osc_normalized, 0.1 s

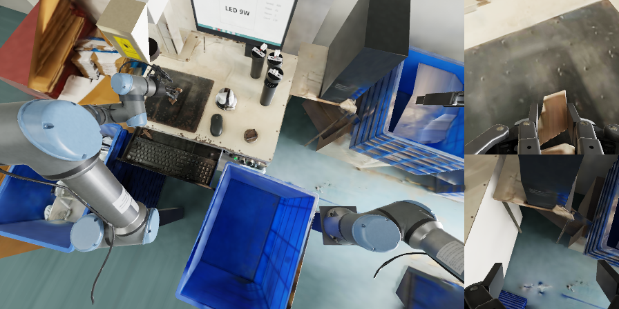R 366 -543 421, 48 -1 -88, -2 -100 1, 87. L 647 292 34, 44 -37 -82, -64 -77 0, 30. Camera 102 0 868, 24 0 -97, 0 -100 0

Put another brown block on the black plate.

[0.000, 0.000, 0.000, 0.000, 0.000, 0.000, -0.99, 0.001, 0.000, -0.005, 0.000, 0.000, 0.000, 1.00]
